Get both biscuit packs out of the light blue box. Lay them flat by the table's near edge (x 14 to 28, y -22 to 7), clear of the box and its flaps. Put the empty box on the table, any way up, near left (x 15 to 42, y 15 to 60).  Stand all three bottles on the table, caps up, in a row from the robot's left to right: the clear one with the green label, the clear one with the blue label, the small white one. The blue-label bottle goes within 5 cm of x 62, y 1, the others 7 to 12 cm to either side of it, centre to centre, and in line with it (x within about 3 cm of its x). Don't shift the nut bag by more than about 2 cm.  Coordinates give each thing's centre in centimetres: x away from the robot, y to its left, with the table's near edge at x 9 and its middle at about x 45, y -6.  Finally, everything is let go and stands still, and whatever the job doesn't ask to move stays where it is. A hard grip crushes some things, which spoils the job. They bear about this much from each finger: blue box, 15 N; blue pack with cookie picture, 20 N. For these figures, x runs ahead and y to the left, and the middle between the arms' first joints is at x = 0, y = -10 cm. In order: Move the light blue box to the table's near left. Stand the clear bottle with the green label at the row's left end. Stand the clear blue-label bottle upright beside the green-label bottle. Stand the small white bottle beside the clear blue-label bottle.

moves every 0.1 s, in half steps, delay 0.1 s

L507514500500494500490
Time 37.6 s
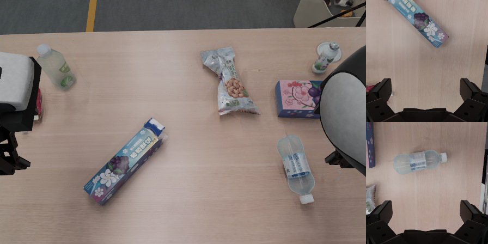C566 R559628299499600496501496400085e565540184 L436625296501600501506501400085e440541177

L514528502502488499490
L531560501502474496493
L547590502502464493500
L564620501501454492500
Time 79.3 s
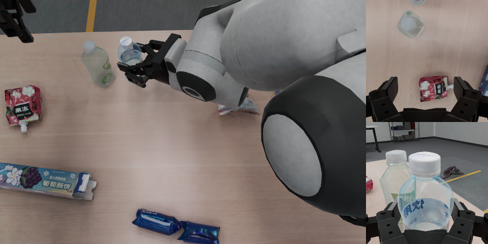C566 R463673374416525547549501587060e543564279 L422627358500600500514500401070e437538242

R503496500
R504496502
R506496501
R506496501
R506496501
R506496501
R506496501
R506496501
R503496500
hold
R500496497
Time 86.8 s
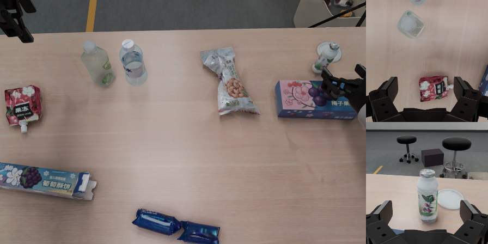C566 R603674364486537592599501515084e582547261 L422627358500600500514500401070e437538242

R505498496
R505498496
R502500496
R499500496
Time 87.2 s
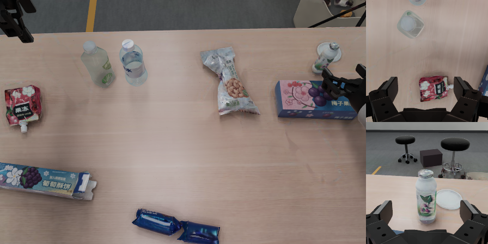C566 R603673364487537592599501513084e582547261 L422627358500600500514500401070e437538242

R498500494
R498500494
R496500495
R496500495
R496500495
R494506512
R492512529
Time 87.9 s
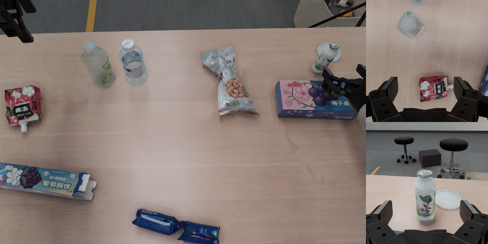C566 R603673364488537592599501513084e582547262 L422627358500600500514500401070e437538242

R490520550
R489528569
R490534579
R491538580
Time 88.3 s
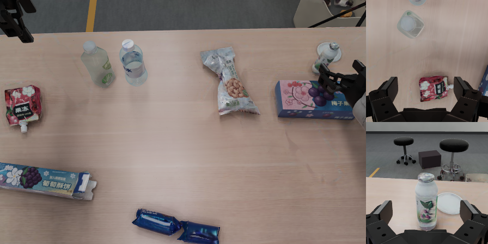C566 R602675371488536593599501513084e583550265 L422627358500600500514500401070e437538242

R492538574
R495534566e518544544
R499526548e517532529
R503516530
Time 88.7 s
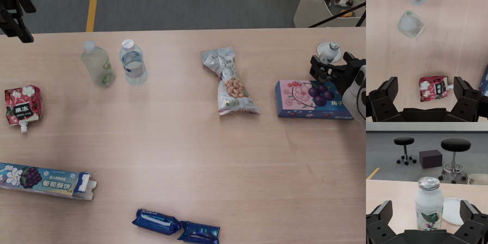C566 R599679379487536592599501513084e584554271 L422627358500600500514500401070e437538242

R509510518
R510504510
R509502508499500498460
R508502507499500498460
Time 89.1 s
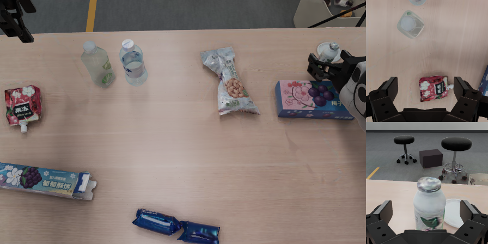C566 R600680381487537592599501513081e585556272 L422627358500600500514500401070e437538242

R505502506499500498460
R505502506499500498460
R505502506499500498468
R505500506500500500477
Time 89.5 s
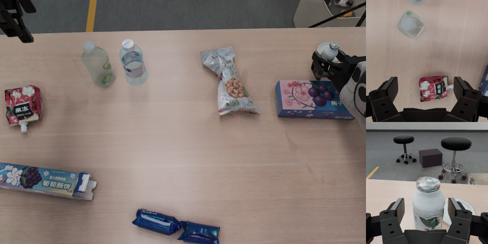C566 R600680381487537592599501513047e585556272 L422627358500600500514500401070e437538242

R505500506500500500485
R505500506500500500494
R503500508
R503500508
